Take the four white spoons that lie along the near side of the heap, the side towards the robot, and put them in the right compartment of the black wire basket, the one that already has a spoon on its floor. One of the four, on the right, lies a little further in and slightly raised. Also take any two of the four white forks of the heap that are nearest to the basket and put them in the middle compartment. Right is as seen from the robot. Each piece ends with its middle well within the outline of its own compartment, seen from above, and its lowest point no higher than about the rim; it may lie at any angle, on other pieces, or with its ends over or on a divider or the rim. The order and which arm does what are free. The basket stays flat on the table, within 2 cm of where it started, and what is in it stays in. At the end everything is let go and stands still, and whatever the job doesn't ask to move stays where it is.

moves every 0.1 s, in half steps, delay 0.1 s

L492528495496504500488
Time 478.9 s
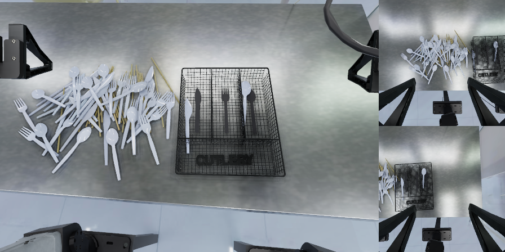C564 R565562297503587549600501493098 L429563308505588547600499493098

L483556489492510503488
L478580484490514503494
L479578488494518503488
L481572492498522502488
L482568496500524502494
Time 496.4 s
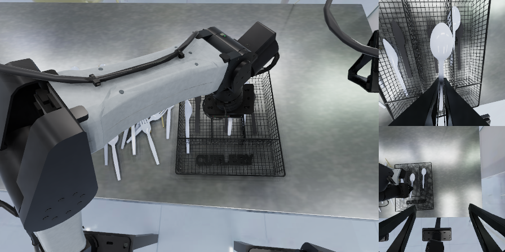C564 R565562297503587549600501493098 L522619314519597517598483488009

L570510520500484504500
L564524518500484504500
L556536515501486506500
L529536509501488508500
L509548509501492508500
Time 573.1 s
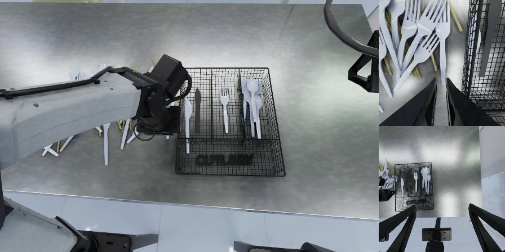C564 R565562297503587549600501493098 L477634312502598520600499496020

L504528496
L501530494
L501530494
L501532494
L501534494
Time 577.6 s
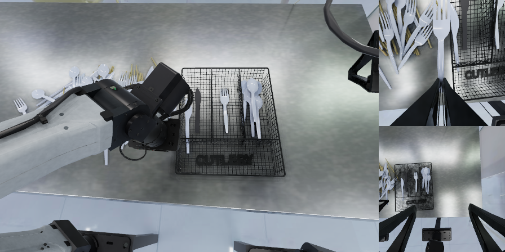C564 R565562297503587549600501493098 L479621298507597524599496487008

L487492487493496507500
L494490497
L498488500
L500488504
L503488506
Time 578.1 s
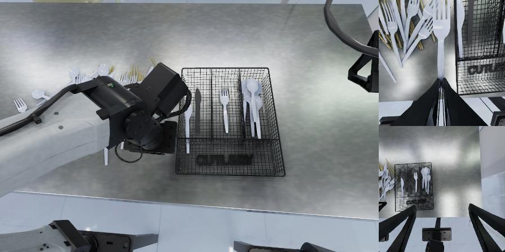C564 R565562297503587549600501493098 L477620295504598519599499488008

L500494504
hold
hold
hold
hold
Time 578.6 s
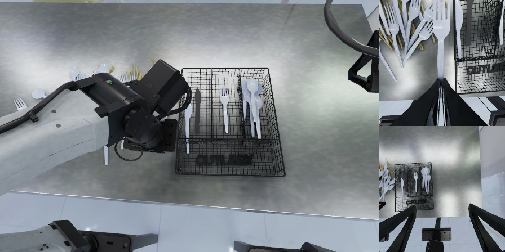C564 R565562297503587549600501493098 L477619296504598520599498489008

hold
L527500516
L555500527502498502500
L578502537502496502500
L582504537500494502500
L577504535500492500500
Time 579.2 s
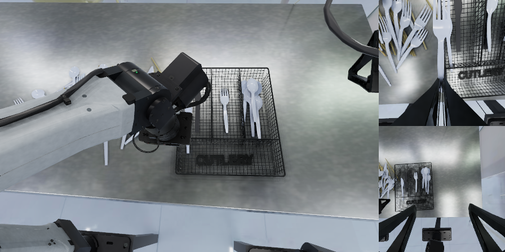C564 R565562297503587549600501493098 L486619300503598520599499489008

L575504536498490502500
L575506534498490502500
L573508532496492504500
L571510528496492504500
L567518526497492506500
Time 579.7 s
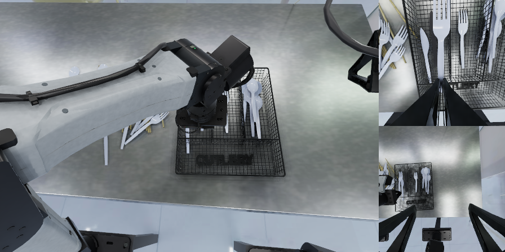C564 R565562297503587549600501493098 L504618309504598522600498493008

L564526524497492506500
L546548516497494506500
L527560508495496507500
L512562503497496506500
L508554505
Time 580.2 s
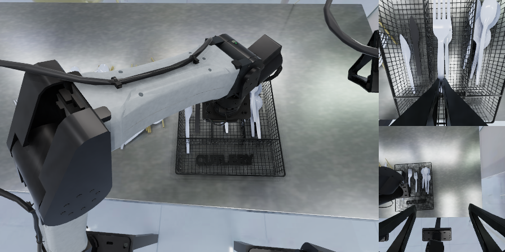C564 R565562297503587549600501493098 L515624314501598520600500496008

L508546505
L506540501
L500542498
L497546494
L497546494
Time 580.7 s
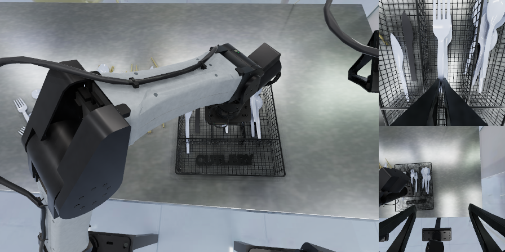C564 R565562297503587549600501493098 L517629315501598521600499497008

L495546494
L495540494
L495536492
L495532492
L493532493496502504515
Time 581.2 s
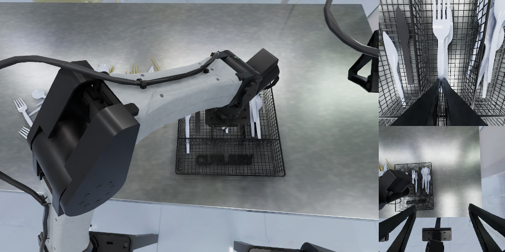C564 R565562297503587549600501493098 L517632315502598521600499497008

L493532493496502504515
L493530491497502506510
L491530491497502506500
L491528491497502506500
L491526491497502506500
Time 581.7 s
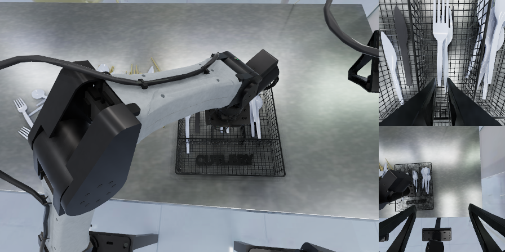C564 R565562297503587549600501493098 L517633316502598522600499497022

L493524493496502504500
L497514494
L500504498
hold
hold
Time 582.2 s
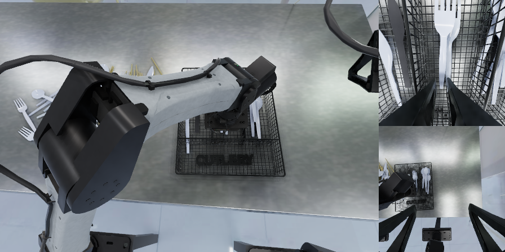C564 R565562297503587549600501493098 L516636314500598520600501497022

L500454500
L500408498
L502366500
L504336500
L495370492
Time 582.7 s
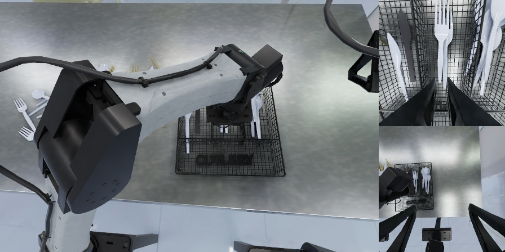C564 R565562297503587549600501493098 L518627316500598520600501497022

L485414487
L478456482
L483472487
L491472493
L496470496
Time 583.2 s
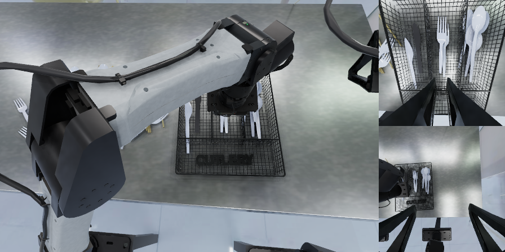C564 R565562297503587549600501493098 L517617315499598519600502496022

L498470498
L500472502
L502476504
L504486504
hold
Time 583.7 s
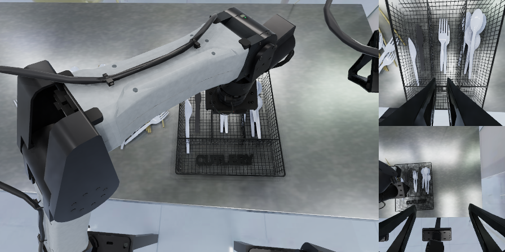C564 R565562297503587549600501493098 L516613314500598520600501496022

L500506500
L500508500
L500508500
L500506500
L500506500
L500506500
L500506500
L500506500
L500506500
L500506498
L500506498
L500506498
L500506498
L498506498
L498506498
L498506498
L500506498
L500504498
hold
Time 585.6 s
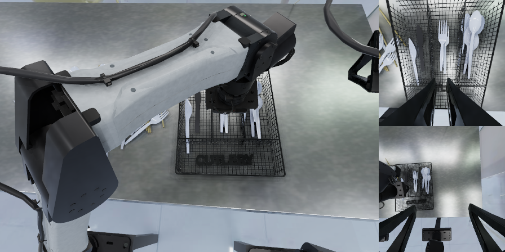C564 R565562297503587549600501493098 L516613314500598520600500496022

hold
hold
hold
hold
hold
